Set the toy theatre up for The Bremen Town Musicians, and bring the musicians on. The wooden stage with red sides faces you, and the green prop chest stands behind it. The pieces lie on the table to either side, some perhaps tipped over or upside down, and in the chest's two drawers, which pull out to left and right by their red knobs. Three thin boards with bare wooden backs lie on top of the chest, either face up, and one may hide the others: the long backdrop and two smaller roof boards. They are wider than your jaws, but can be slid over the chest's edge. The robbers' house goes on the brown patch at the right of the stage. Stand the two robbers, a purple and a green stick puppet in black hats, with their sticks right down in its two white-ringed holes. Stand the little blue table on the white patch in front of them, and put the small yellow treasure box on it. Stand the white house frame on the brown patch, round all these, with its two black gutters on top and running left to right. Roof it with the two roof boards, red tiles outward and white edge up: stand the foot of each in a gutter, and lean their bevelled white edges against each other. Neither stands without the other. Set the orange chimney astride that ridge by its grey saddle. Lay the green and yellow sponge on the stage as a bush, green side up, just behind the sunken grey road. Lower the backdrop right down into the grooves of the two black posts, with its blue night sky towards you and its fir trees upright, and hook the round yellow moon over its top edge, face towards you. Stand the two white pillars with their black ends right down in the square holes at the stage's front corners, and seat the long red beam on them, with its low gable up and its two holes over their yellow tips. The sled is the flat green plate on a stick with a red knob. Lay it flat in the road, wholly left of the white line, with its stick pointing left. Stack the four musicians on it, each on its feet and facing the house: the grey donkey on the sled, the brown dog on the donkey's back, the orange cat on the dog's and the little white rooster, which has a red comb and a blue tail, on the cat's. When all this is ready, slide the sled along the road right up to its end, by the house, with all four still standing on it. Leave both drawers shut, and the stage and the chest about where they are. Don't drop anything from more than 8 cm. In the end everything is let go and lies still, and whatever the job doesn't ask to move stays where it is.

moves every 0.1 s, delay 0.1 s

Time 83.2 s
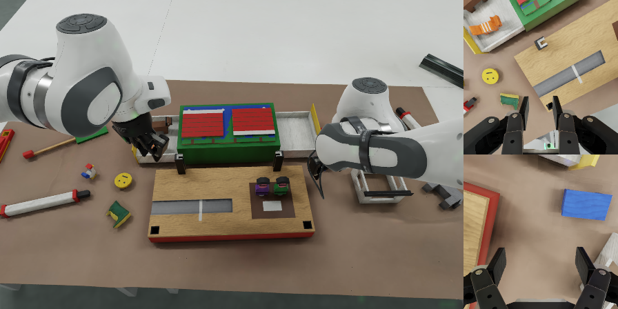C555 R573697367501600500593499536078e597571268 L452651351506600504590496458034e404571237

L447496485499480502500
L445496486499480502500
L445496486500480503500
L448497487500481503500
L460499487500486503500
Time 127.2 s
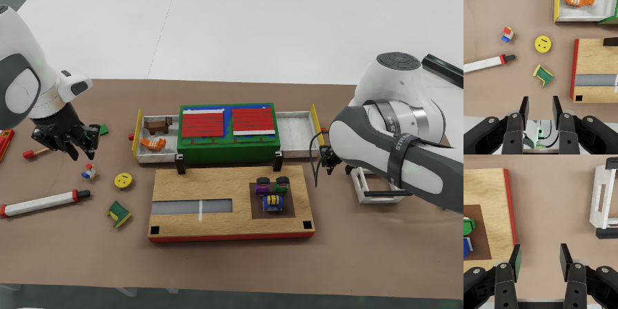C555 R573671353501600500600499500046e597569242 L416646346500600501600500504034e407574226

R542512511500497500500
R532510510500497500500
R532514512500497500500
R532519514501496501500
R534522515500496501500
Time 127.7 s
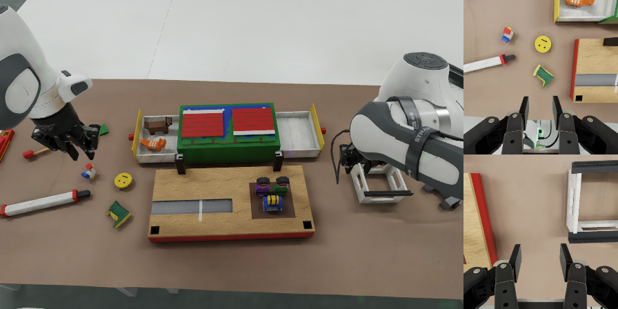C555 R586672355501600500600499500046e598568243 L416646346500600501600500504034e407574226

R530522514500497501500
R524525513499497500500
R516526512500497500500
R511526510500496500500
R509525509500496501500
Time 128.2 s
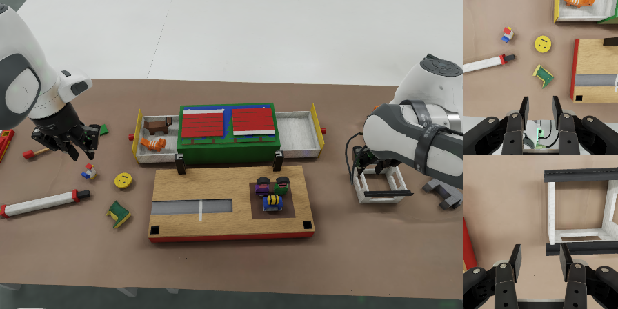C555 R595678358501600500600499500046e599568246 L416646346500600501600500504034e407574226

R509521508499497501500
R509519507499497500500
R508517507500497500500
R508517507500497500500
R507517507500497501500
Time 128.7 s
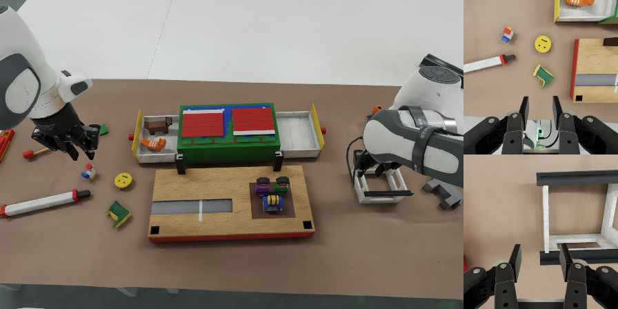C555 R598682359501600500600499500046e599568249 L416646346500600501600500504034e407574226

R507516507500497501500
R506513506500497500500
R504511506500497500500
R503510505500496500500
R502509505500496500500
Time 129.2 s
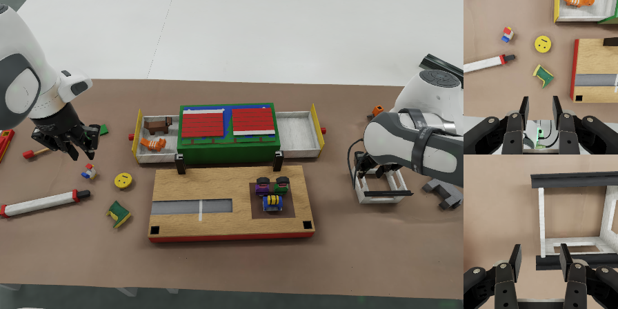C555 R599684359501600500600499500046e600568251 L416646346500600501600500504034e407574226

R502509505500497500500
R502508504
R502506503
R501503502
hold
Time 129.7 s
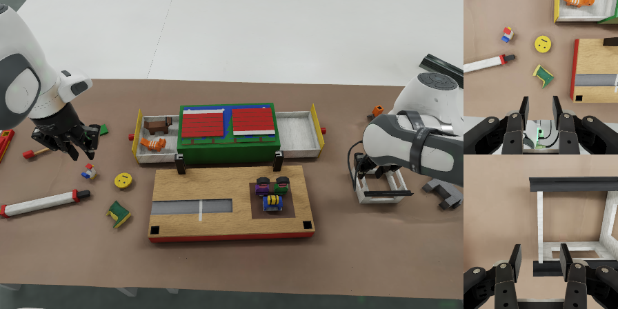C555 R600687360501600500600499502046e600568253 L416646346500600501600500504034e407574226

R499498502
R498497501
R498497501
R498497501
R498497501
R498498500
R498499499
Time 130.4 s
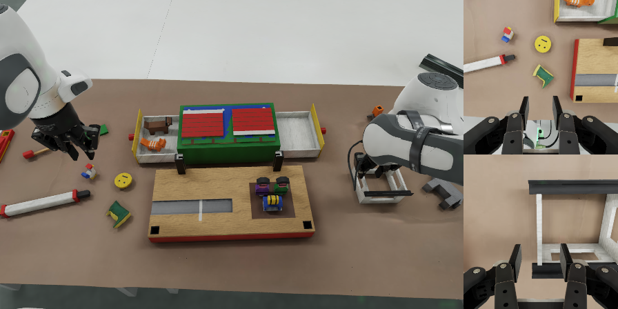C555 R600687360501600501600499503046e600569253 L416646346500600501600500504034e407574226

hold
hold
hold
hold
R501507498499500500487
R501514498499500500487
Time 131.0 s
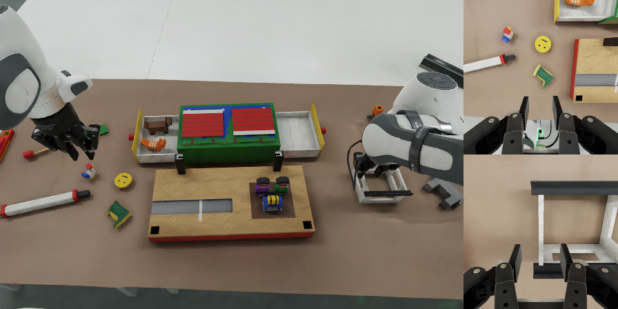C555 R599687361501600501600499503046e600569254 L416646346500600501600500504034e407574226

R501519498499500500487
R501518499
R501518500
R501517501
R501517501
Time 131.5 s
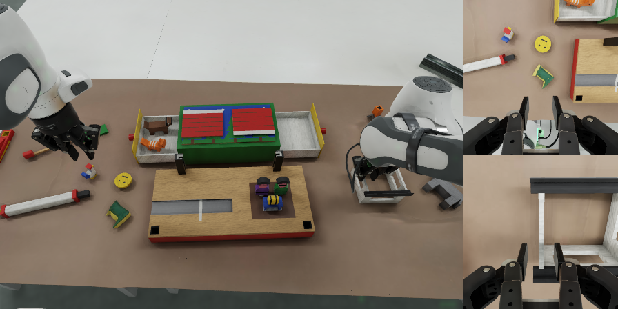C555 R599690360500600499600500503033e600569256 L416646346500600501600500504034e407574226

R501516501
R501516501
R501516501
R501514501
R501511500
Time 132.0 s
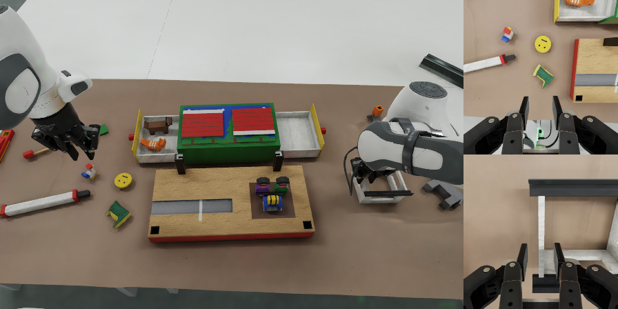C555 R599694360500600499600500503033e600569258 L416646346500600501600500504034e407574226

R501508500
R501506500
R501506501
R501506501
R501505500
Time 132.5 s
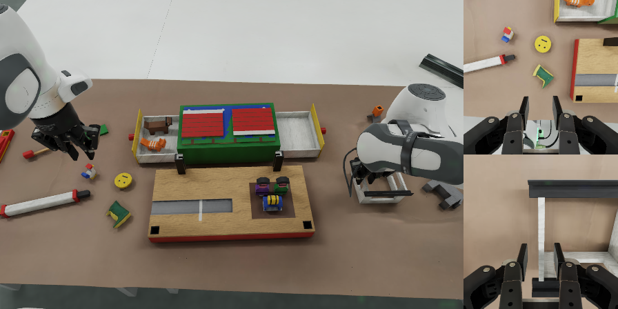C555 R599695360500600499600500503033e600569259 L416646346500600501600500504034e407574226

R500504500
R500502500
hold
hold
hold
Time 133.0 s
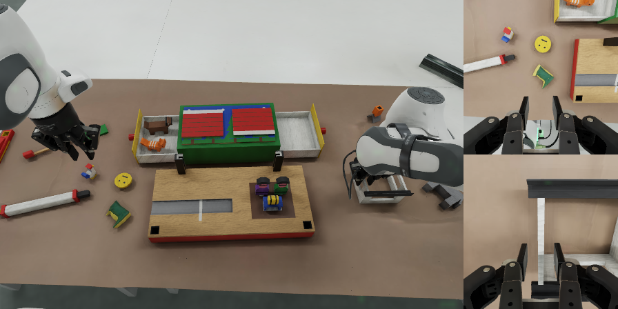C555 R599697360501600500600499503033e600569259 L416646346500600501600500504034e407574226

R500500500500501500467
R500500500500501500467
R500500500500501500468
R500500500500501500484
R500500500500500500493
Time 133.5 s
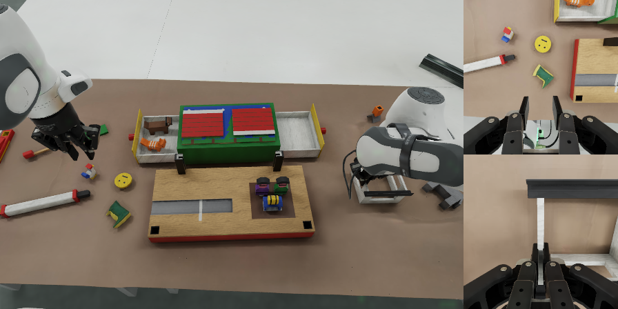C555 R600697360501600500600499503007e600569259 L416646346500600501600500504034e407574226

R500500500500500500493
R500500500500500500493
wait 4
R498483500
R496467499
R482448496
R469433491
R457424487
R464441487
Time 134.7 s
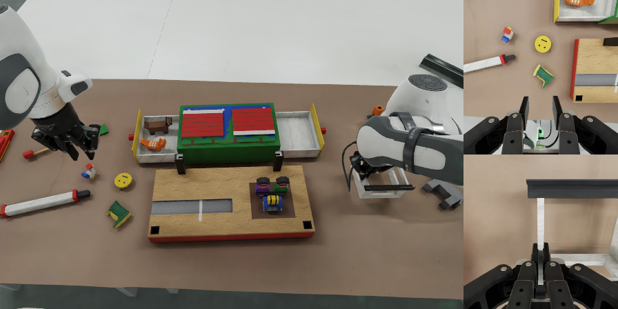C555 R596687361501600500600499503007e600569254 L416646346500600501600500504034e407574226

R462443485
R459446483
R451442483
R446447483499499503493
R445455482499499504493
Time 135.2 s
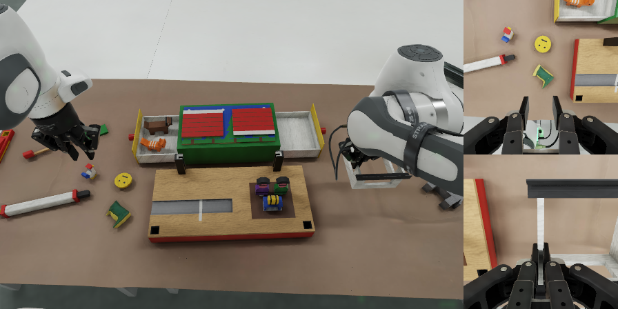C555 R582668357504600501600496503007e598568244 L416646346500600501600500504034e407574226

R447464482499499504493
R461476484498500504493
R460484484498500503493
R457489483497500503493
R450491482497500504493
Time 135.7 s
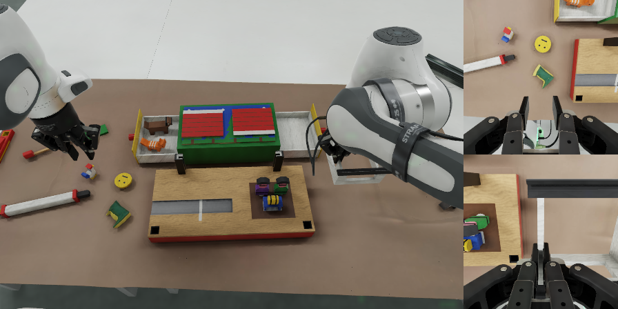C555 R567659354503600502600497504007e597569240 L416646346500600501600500504034e407574226

R457491484497500504493
R455492485497500503493
R454493485497500503493
R447494484497500503493
R455494487496500504493
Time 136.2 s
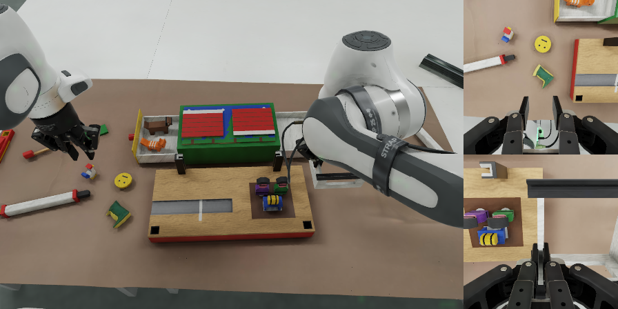C555 R553658350504600503600496504007e596569240 L416646346500600501600500504034e407574226

R453495487496500504493
R452495487496500504493
R447495486496500503493
R455495487496499503493
R453495487496499503493
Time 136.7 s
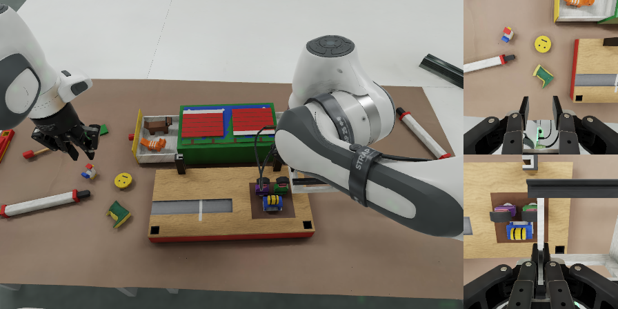C555 R538658347503600503600497504007e594569242 L416646346500600501600500504034e407574226

R456495488496500503493
R457495488496500503493
R459495488496500503493
R467495490496499502493
R474499492496499502493
